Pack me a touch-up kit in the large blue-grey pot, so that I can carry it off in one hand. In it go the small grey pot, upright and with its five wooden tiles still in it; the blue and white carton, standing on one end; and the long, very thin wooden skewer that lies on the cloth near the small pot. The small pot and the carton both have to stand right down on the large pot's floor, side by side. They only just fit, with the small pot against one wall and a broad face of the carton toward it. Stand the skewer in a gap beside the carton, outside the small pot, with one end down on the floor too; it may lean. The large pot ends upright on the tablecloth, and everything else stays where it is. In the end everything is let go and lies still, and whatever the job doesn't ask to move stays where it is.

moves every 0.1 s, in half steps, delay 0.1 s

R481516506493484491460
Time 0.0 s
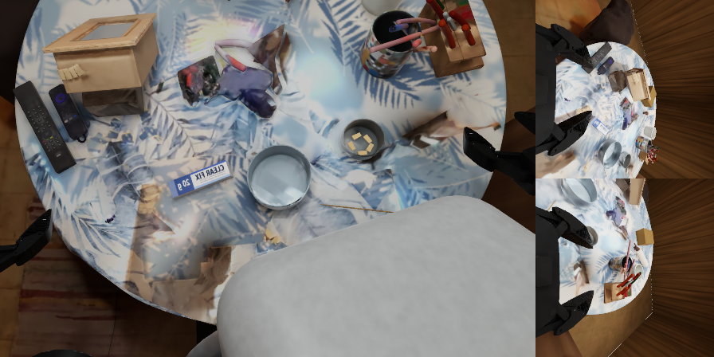C578 R593664307476560576596502529093e587652189 L401662272527559576594501466092e439642163

R461534513488468481460
R442548519482454474460
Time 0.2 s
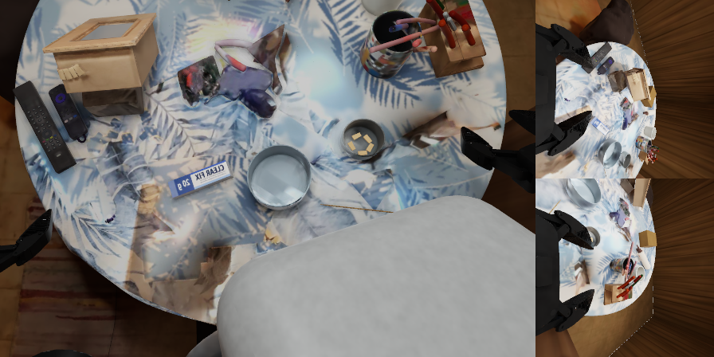C578 R590667308472565571592497539072e593650191 L401662272527559576594501466092e439642163

R432556520478446470460
R432558522479444468474
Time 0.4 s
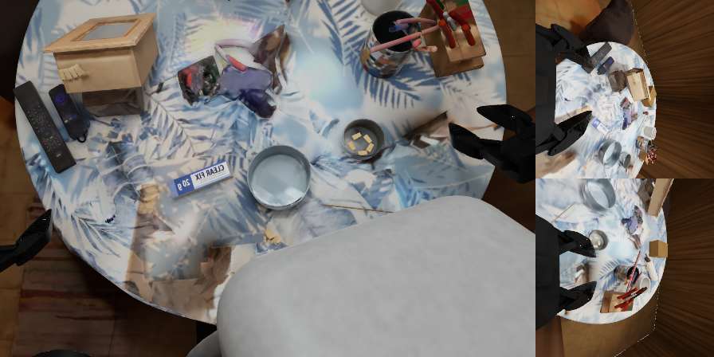C578 R585671309468571563586493551052e602648195 L401662272527559576594501466092e439642163

R432558520479444468484
R432556522479444468493
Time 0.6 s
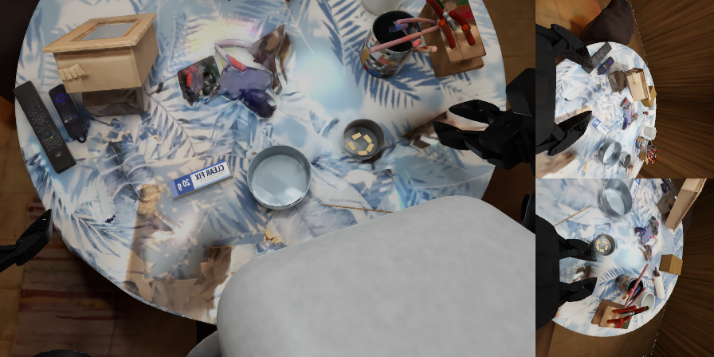C578 R577678312465581547569488571033e614642208 L401662272527559576594501466092e439642163

R434556523479444468500
R436556523479444468500
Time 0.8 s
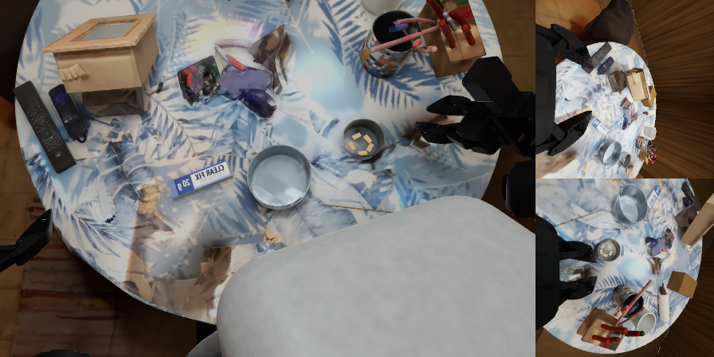C578 R570684314466588534553488584031e620637221 L401662272527559576594501466092e439642163

R436554525479444466500
R438552527481444466500
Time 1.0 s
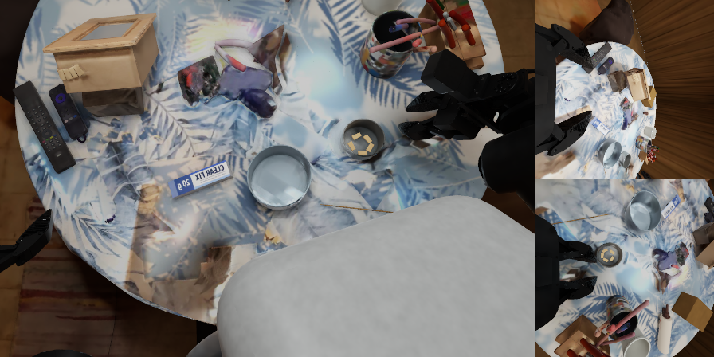C578 R563690315471594520533490594031e620633234 L401662272527559576594501466092e439642163

R440552527481444466500
R450544524482456472500
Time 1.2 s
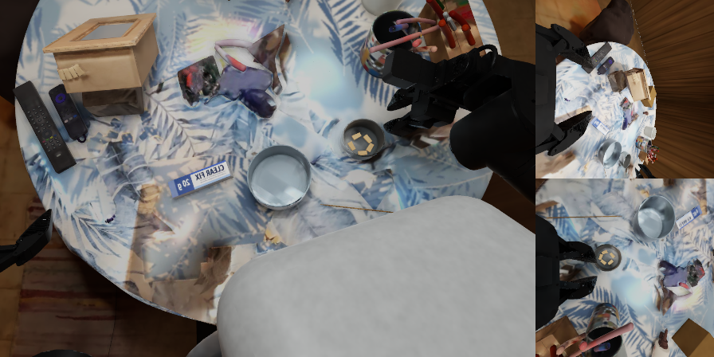C578 R557696318479598508513494599031e616630246 L401662272527559576594501466092e439642163

R460534521488466479500
R481516514495482488500
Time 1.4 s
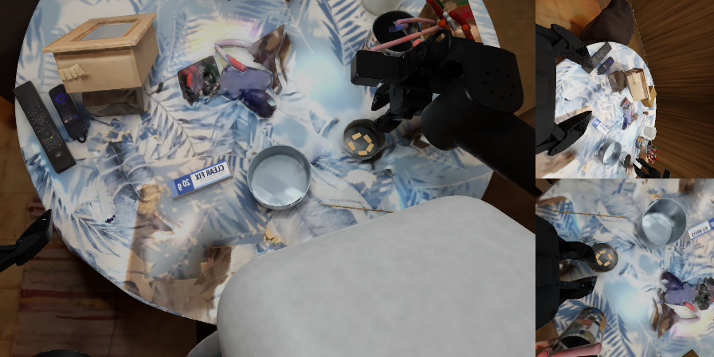C578 R554698319485599503503498600031e612629253 L401662272527559576594501466092e439642163

R494504505498494496500
hold
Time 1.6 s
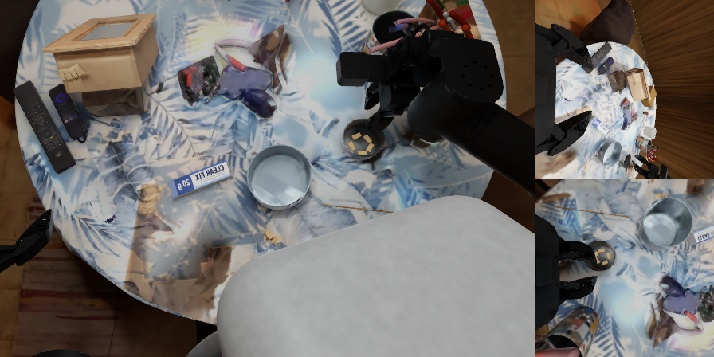C578 R552700320488599501498499600031e609628256 L401662272527559576594501466092e439642163

hold
hold
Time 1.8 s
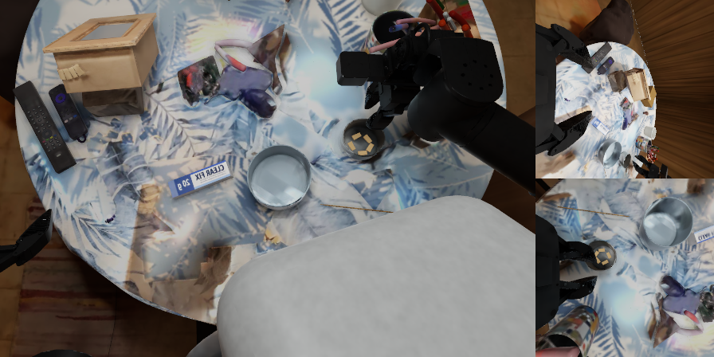C578 R552700320488599500497499600031e609628256 L401662272527559576594501466092e439642163

R500518500
R502536498
R502546496
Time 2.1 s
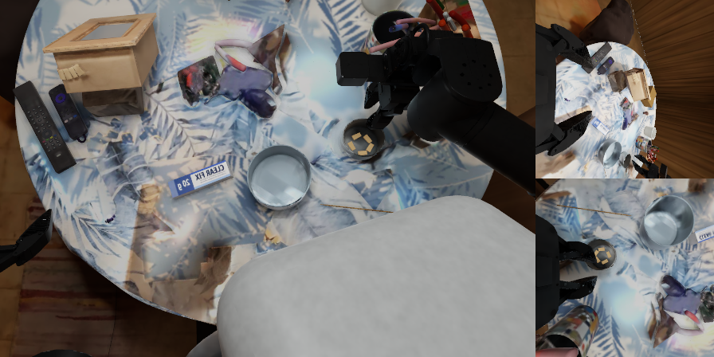C578 R552703321488599501497499600031e608629256 L401662272527559576594501466092e439642163

R500546496
R498532496
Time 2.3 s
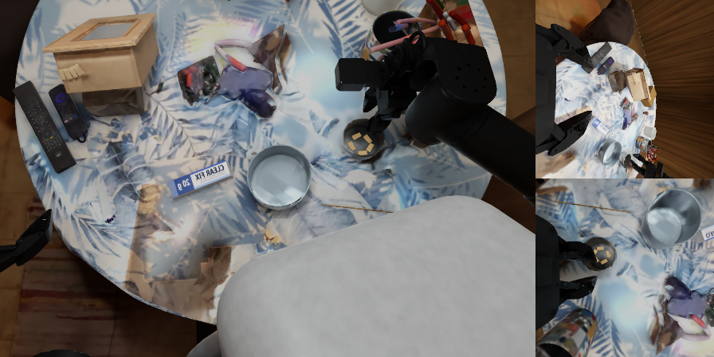C578 R552706320488599501497499600031e608630255 L401662272527559576594501466092e439642163

R498522496
R498510500
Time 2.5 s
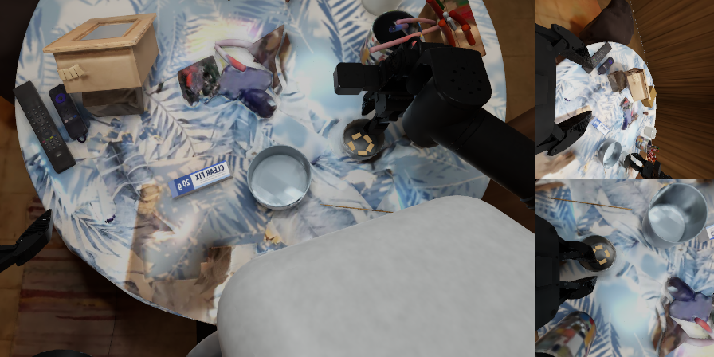C578 R552709320488599500497499600031e607631254 L401662272527559576594501466092e439642163

R500506500
hold
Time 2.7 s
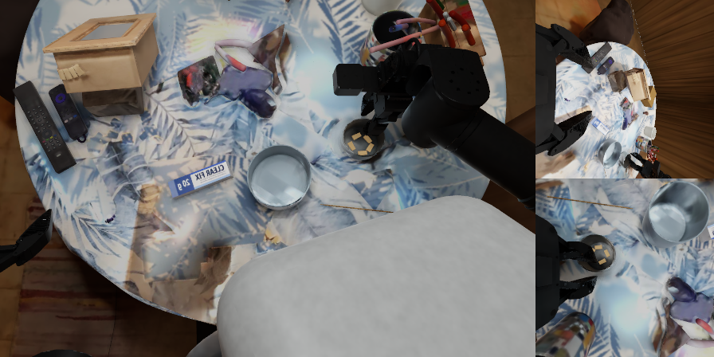C578 R552710320488599500497499600031e607631254 L401662272527559576594501466092e439642163

hold
hold
R498502498498500500470 L500500500500500500474
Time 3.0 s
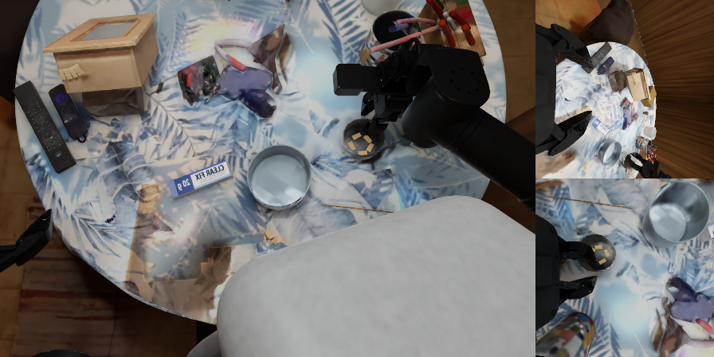C578 R552710320488599500497499600031e607631254 L401662272527559576594501466092e439642163

R498500498498500500470 L500500500500500500474
R500500500500500500478 L500500500500500500478
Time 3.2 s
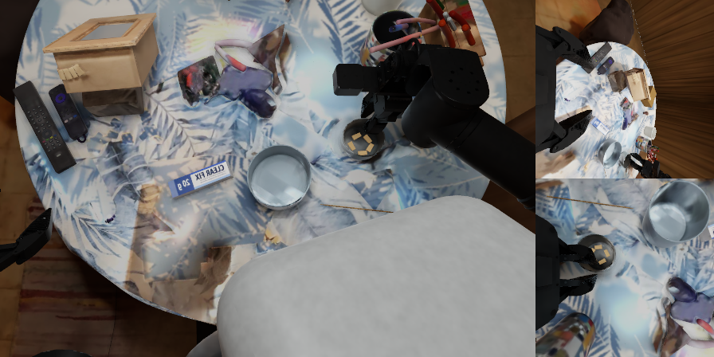C578 R552710320488599500497500600005e607631254 L401662272527559576594501466076e439642163

L500500500500500500490
hold
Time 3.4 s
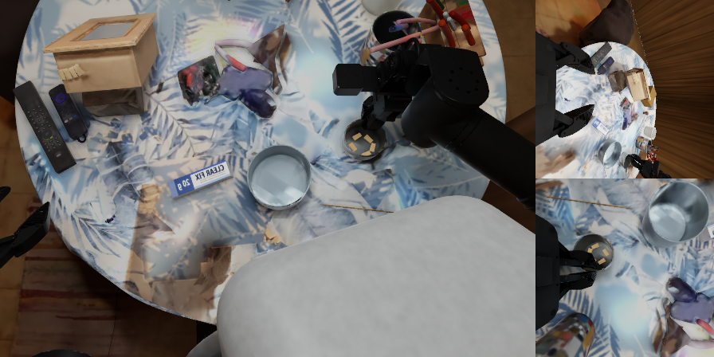C578 R552710320488599500497500600005e607631254 L401662272527559576594501466067e439642163

hold
hold
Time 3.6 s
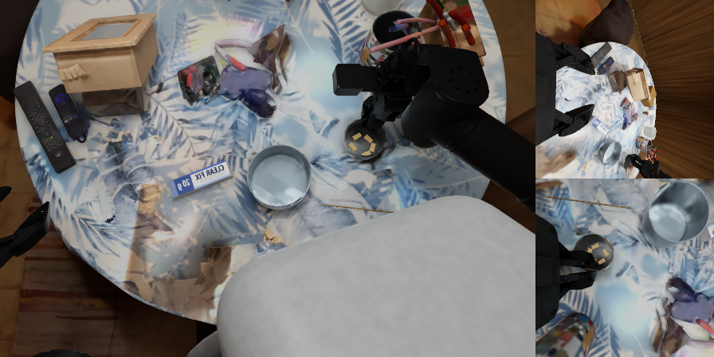C578 R552710320488599500497500600005e607631254 L401662272527559576594501466067e439642163

hold
R488470495500494500496 L526524506496512504500
R479442488500488500496 L551546512493524507500
R444418477502468500496 L579572519489536509500
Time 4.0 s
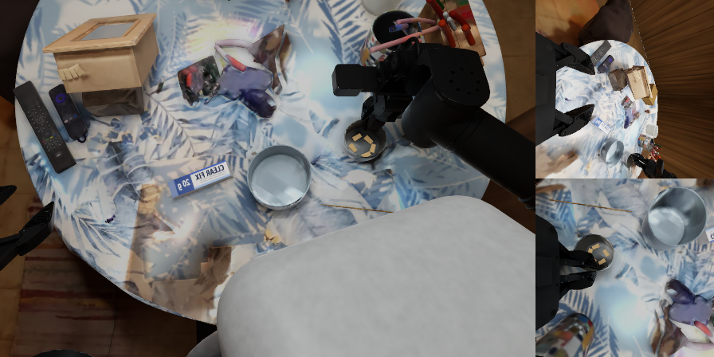C578 R550705318488599499493501600005e607630255 L405666273531561573591503459067e437641162

R419412465502450500496 L593586520485542509500e443470489
R394426451502436502496 L603590521483544509500e428470500
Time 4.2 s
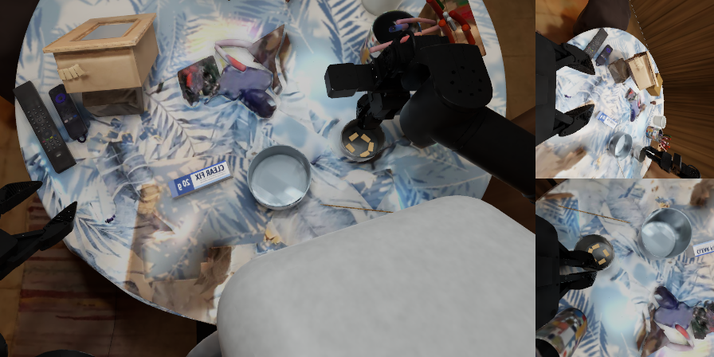C578 R543696314489599497476501597005e607628258 L414674276538565566584505446067e433639161

R386446448502432500496e468470549 L603592517483546511500
R379468440500430500496e453470554 L603592521485546511500
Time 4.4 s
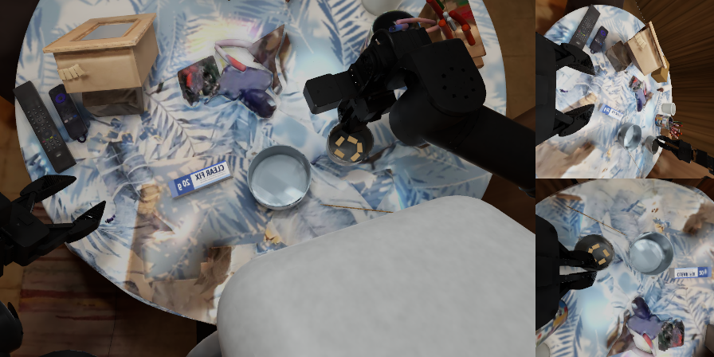C578 R531691309489599494454500589005e604625262 L424683277545571555575505434067e426637163

R378476442500426500496 L602590523485546511500
R382488442500428500496 L601586521485546511500
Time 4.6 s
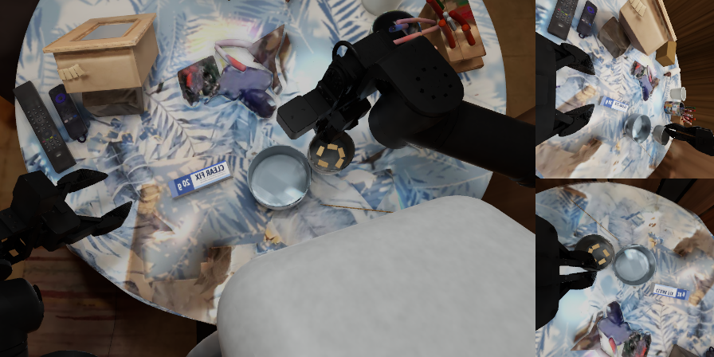C578 R518689302490599491432500573005e598623267 L433692280549575544563504423067e420637168

R386498444500432498496 L597582520485544511500
R410502454500446498496 L577568517489536509500
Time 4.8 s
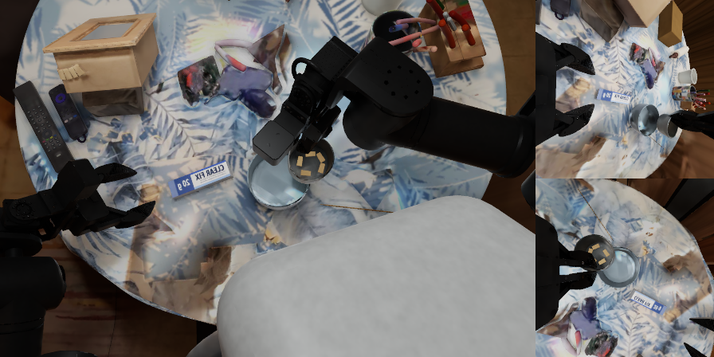C578 R507688296493599490416500554005e590623271 L443700282552579532551502414067e415638176

R431504466500460500496e443470533 L561552513491528507500
R467502487500480500496e472472524 L532528507496514504500
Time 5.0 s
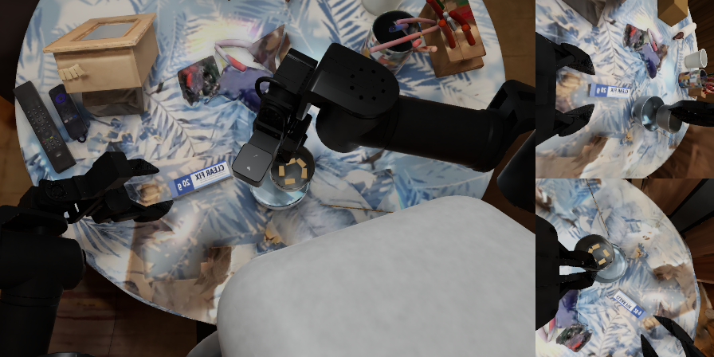C578 R500689293494599488410500543005e585622273 L448704283553581526544501410067e413639181

R492498501502494498496 L512508503
R501500506
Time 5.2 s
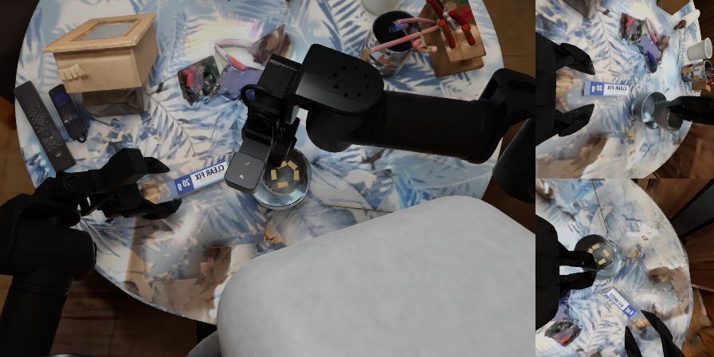C578 R498689292495599488407499538005e583619275 L450707283553582523540500408067e412639184

hold
hold
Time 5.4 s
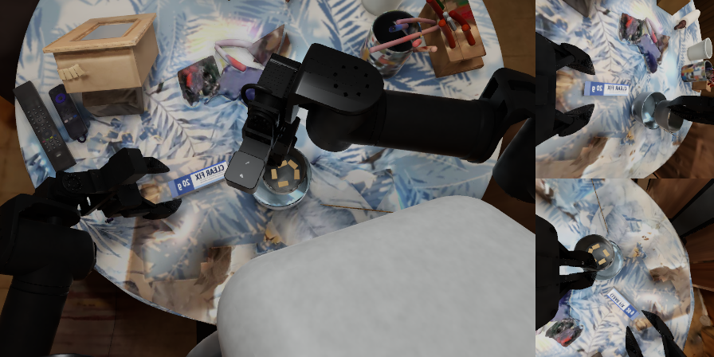C578 R498689292495599488408500538005e583619275 L450707283553582523540500408067e412639184

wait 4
R500518500 L504520500
R500536500 L510540503498502500500
R502558498 L514550501
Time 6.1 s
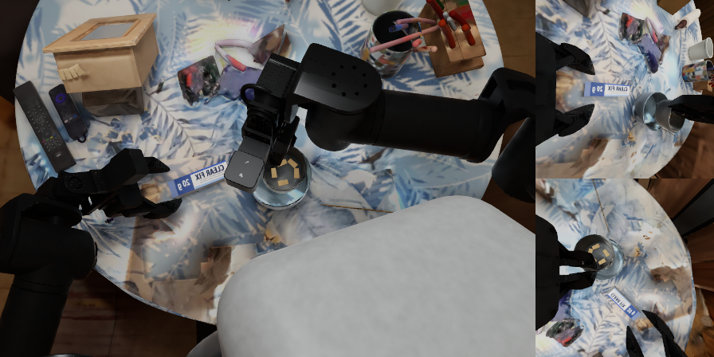C578 R498692293495599489408499538005e582620275 L451710284553582523539500408067e412640185

R502570496e492510495 L514548503
R504566496e492508495 L512536501
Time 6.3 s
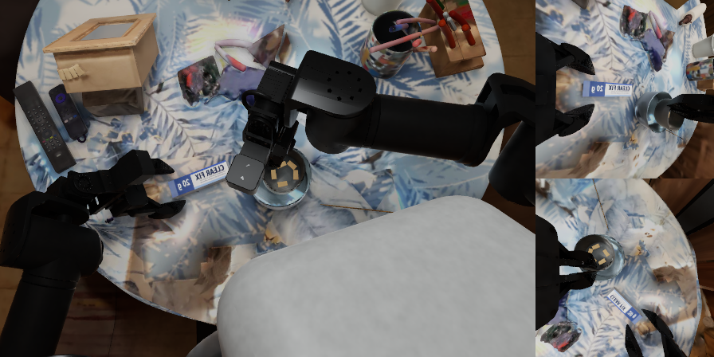C578 R498699293494599489408499538005e582621274 L452715284553582522539500408067e413641186

R506554497 L508524501
R502538500 L504510502
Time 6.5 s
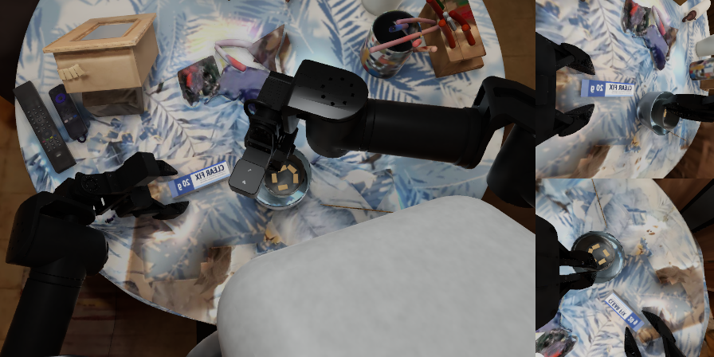C578 R498704293495599489408499538005e581622274 L452718284553582522539500408067e414642187

R502530496 L502502500
R508518501
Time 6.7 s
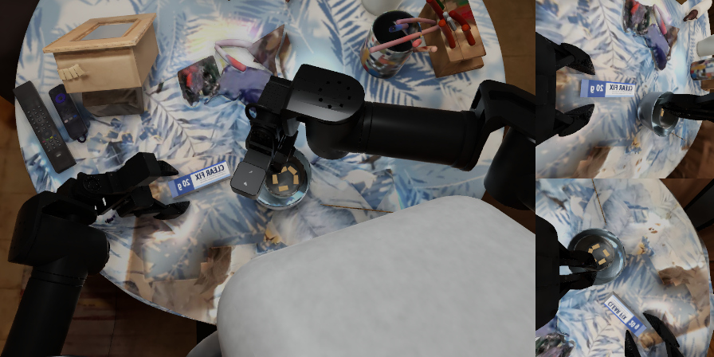C578 R498706293495599489408500538005e581622273 L452718284553582522539499408067e414642187

R516512501
R512508503
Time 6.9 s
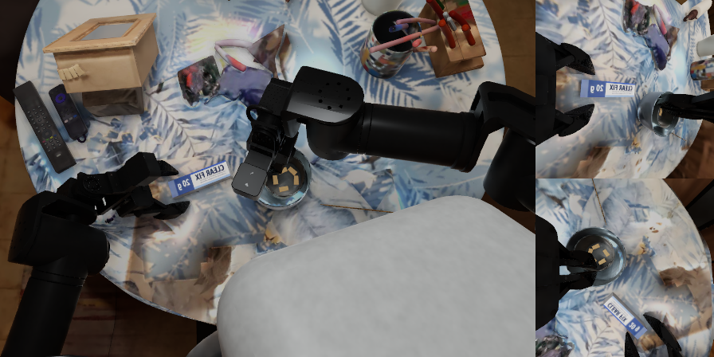C578 R500708293495599489407500538005e581623273 L452718284553582522539499408067e414642187

R504508500
R500508498
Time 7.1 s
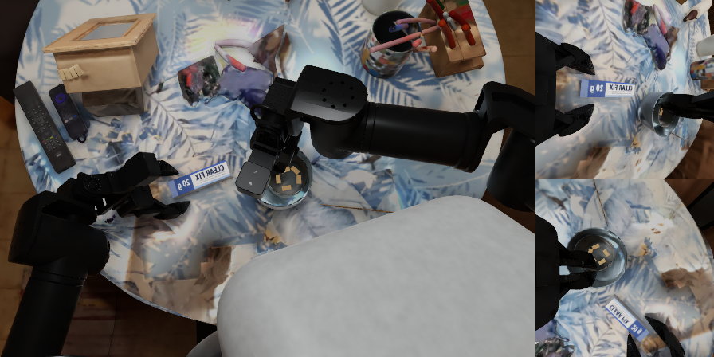C578 R500708293495599489408500538005e582623273 L453718284553582522539499408067e414642187

R500506496
R500502496
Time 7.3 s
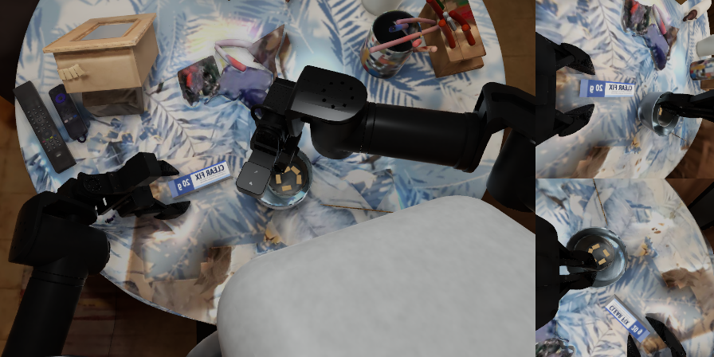C578 R500709293495599489408500538005e582623273 L453718284553582522539499408067e414642187

R498502498
hold
R500502498502500500514 L500500500500500500460
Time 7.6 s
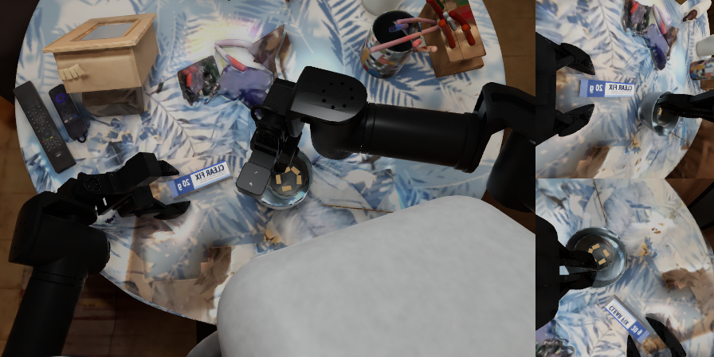C578 R500709293495599489408500538005e582623273 L453718284553582522539499408067e414642187

R500500498502500500508 L500500500500500500460
R500500498500500500506 L500500500500500500464
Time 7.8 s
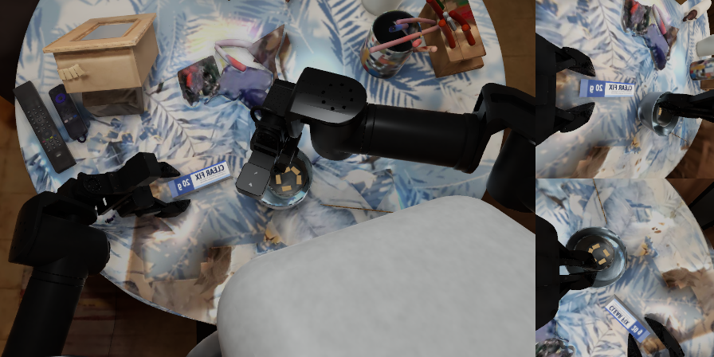C578 R500709293495599489408500538009e582623273 L453718284553582522539499408050e414642187

L500500500500500500482
L500502500500500500485
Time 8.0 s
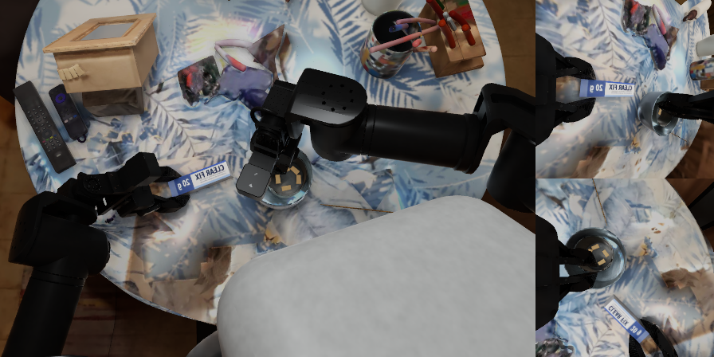C578 R500709293495599489408500538012e582623273 L453718284553582522539499408038e414642187

L500502500500500500485
L502500500500500500485
R500480500 L506466501508508503490
R500460500 L510432501514514505490
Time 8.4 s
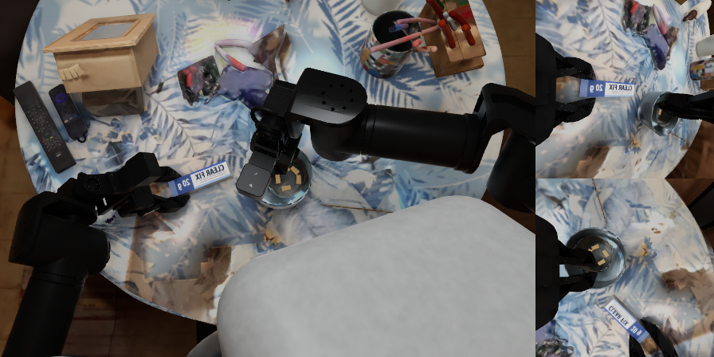C578 R501708293495599489408500538012e582623273 L453717284553582522538500408038e414642187

R498442502 L520406504529532512490
R500434502 L528398502543546518490
